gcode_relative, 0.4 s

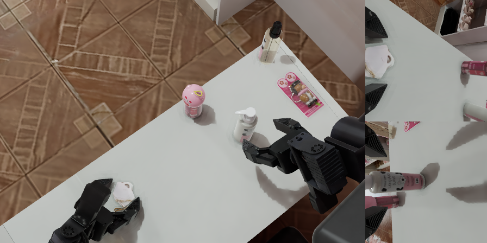R 343 -126 129, 64 -5 -77, 7 100 0, 79. L 451 196 11, 23 -67 -70, -95 -31 -1, 75. Camera 171 231 1209, 27 -20 -94, -61 -79 0

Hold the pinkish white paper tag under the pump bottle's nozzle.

T1 G91 G1 X0.0 Y0.0 Z0.0 A0.0 B0.0 C0.0 S80.2
T2 G91 G1 X0.6 Y-0.6 Z-1.1 A0.0 B-0.2 C-0.1 S73.0
